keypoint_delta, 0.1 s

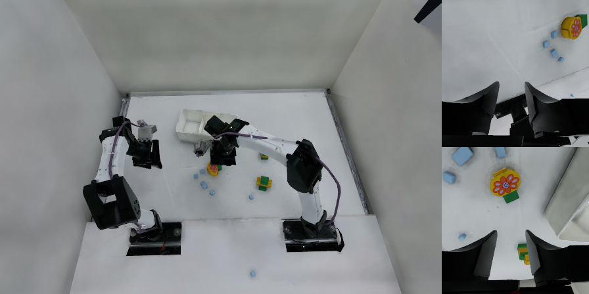R 15 853 453, -24 97 9, -9 -11 99, 53. L -281 827 410, 33 91 24, 94 -31 -13, 49. Camera 961, -1 86 51, 100 1 0

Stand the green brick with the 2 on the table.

R481508505524500491504507479 L500499500497501501506499500
